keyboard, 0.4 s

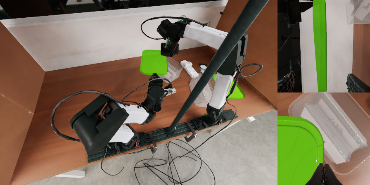R 185 440 654, 5 87 49, 100 -1 -8, 2. L 87 453 448, 7 1 100, -2 100 -1, 57. Camera 667, 0 79 61, 100 0 0

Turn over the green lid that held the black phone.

R> x2 L> d2 r3 w20 l1 x1
